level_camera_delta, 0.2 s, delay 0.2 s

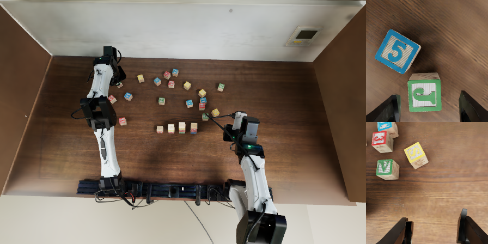R 214 815 285, -13 76 64, 98 17 -1, 43. L -369 882 588, -20 94 27, 81 0 59, 50. Camera 933, 0 93 36, 100 0 0

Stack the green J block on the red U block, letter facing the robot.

R500500500500500500501 L497516501500499501501
